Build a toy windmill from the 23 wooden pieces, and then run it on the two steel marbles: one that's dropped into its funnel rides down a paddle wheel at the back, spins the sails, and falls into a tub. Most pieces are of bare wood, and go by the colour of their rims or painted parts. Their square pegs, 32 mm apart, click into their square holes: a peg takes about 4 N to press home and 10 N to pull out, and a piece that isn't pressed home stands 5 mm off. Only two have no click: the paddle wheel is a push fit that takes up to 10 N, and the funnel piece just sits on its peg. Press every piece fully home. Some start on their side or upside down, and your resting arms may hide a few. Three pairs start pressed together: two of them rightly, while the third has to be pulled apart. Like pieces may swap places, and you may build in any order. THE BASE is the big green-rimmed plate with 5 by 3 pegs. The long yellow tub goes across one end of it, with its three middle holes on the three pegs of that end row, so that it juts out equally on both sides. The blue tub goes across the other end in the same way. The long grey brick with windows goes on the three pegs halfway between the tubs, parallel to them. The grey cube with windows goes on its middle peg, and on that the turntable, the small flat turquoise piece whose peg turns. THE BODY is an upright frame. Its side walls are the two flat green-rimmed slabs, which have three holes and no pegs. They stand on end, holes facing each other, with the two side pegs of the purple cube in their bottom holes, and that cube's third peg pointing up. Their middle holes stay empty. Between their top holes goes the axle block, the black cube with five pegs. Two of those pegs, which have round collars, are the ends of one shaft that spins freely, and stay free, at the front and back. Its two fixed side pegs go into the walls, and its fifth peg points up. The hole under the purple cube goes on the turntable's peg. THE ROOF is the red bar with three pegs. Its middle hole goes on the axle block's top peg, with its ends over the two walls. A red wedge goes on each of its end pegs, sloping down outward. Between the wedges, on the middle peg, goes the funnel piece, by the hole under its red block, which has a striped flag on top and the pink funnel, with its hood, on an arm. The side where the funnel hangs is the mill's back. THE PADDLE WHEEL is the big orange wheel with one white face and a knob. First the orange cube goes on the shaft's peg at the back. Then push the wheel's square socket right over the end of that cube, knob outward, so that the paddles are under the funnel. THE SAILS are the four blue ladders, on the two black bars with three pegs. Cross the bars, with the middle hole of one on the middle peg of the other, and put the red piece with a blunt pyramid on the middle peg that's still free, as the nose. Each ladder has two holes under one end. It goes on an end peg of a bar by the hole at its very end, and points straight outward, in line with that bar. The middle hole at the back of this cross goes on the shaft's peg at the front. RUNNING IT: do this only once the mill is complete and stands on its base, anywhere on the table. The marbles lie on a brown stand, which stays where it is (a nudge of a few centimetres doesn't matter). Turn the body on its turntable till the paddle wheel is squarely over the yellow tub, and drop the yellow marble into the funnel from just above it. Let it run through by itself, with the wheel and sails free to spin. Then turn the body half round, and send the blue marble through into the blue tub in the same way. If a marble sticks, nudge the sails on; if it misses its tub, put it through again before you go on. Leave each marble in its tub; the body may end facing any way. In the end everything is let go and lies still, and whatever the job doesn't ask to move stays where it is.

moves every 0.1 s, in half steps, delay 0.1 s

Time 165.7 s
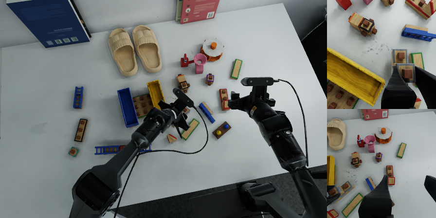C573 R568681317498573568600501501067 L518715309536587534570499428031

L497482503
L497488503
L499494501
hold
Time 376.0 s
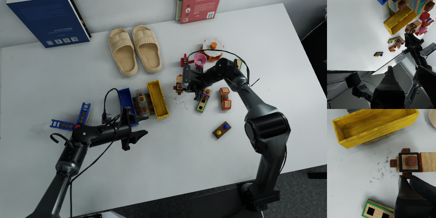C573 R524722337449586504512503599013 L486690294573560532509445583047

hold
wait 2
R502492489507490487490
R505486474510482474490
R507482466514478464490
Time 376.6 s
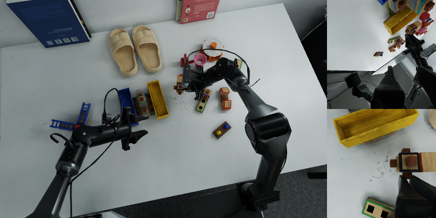C573 R525721337452588504509500600013 L486690294573560532509445583047

R510482463516478460490
R517486467516480460490
R523492469516482460490
R527494471515482457490
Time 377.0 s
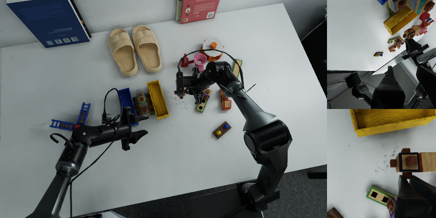C573 R525716332471595509494489599013 L486690294573560532509445583047

R530492473517482458490
R533492476517484458490
R535492478518484457490
R535492480518484457490
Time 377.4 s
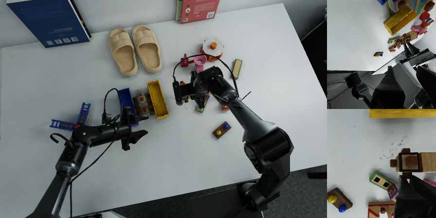C573 R529714328489598516482482597013 L486690294573560532509445583047

R536492482518484457490
R536494482520482458490
R538494483520482458490
R535494486520482458490
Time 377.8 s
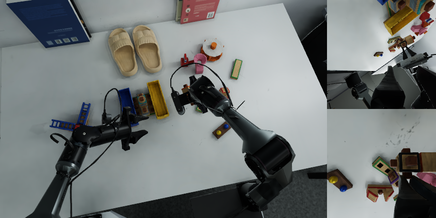C573 R535711325512595528465477591013 L486690294573560532509445583047

R532492489521480460490
R531492490521480460490
R531494490521478460490
R527496492520478461490
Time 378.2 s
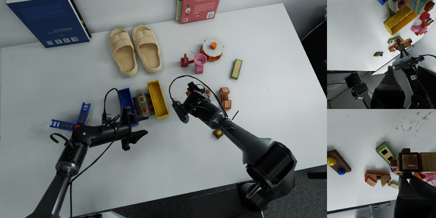C573 R539709323528586542449476583013 L486690294573560532509445583047

R524496492518476460490
R518498492518474460490
R514500494520474461490
R508504494519472463490
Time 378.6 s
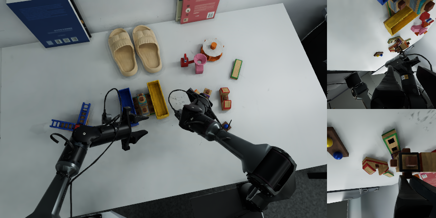C573 R542707321538574556433480572013 L486690294573560532509445583047

R505506494516470463490
R501510493516468463490
R497514492516468463490
R497518494512474470490
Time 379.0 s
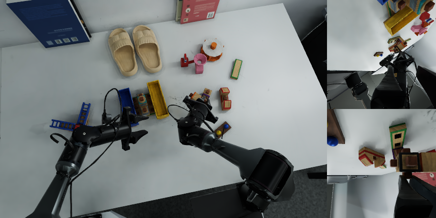C573 R542707320540561569419488557013 L486690294573560532509445583047

R500522497508482477490
R501528499504486481490
R504530498502488483490
R507530498500492486490
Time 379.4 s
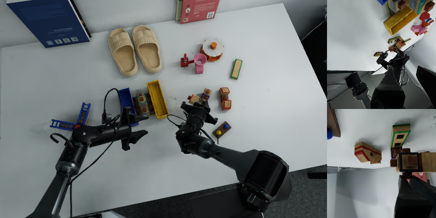C573 R541709320538553576412493548013 L486690294573560532509445583047

R507530498498496490490
R506524500498496493490
R507520498497498494490
R504518498497498494490
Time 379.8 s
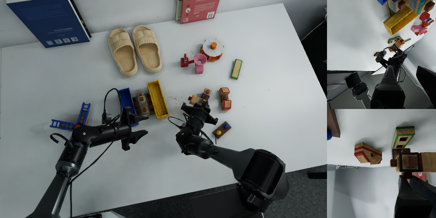C573 R541711320538551578411495546013 L486690294573560532509445583047

R504518498497498494490
R503518497497498494490
R503516497497498494490
R503514497
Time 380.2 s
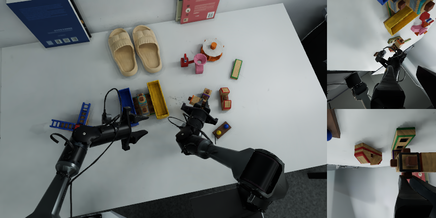C573 R542711320538551577411496546013 L486690294573560532509445583047

R504508498
R501504499
hold
hold
